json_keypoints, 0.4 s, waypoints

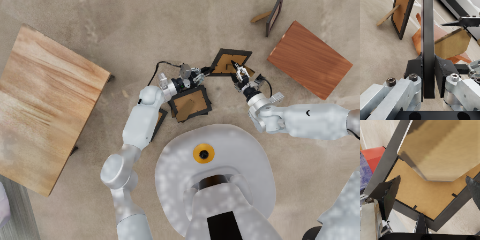R 422 -231 183, 75 17 -64, -66 7 -75, 77. L 446 -150 188, 11 -97 -20, -74 -21 64, 13. Camera 467 -19 1162, -20 8 -98, -31 -95 -1
{"right": {"points": [332.0, -252.0, 260.0, 453.6, -234.7, 219.3, 389.7, -228.1, 146.7]}, "left": {"points": [433.0, -33.1, 211.4, 433.5, -153.5, 198.1, 457.9, -146.5, 177.0]}}

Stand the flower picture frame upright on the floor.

{"right": {"points": [281.7, -253.0, 300.6, 401.4, -236.2, 254.1, 333.6, -226.9, 184.8]}, "left": {"points": [444.9, -29.8, 226.8, 451.3, -147.8, 203.4, 466.7, -142.9, 191.5]}}
